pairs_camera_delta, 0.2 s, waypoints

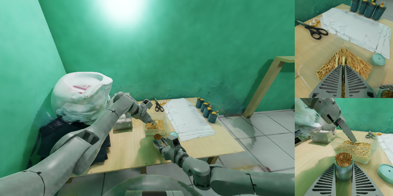R 69 277 768, -42 -6 91, 89 -25 40, 48. L 46 179 868, 49 47 73, 66 35 -66, 5. Base. Camera 678, 0 -84 -54

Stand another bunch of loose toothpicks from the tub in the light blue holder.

R: position x=+1 y=-1 z=+1 rotation rx=+0.0 ry=+0.2 rz=-0.5 grip=-3 | L: position x=+3 y=-7 z=-8 grip=-3 | base forward=+0 left=+0 turn_left=+0.1
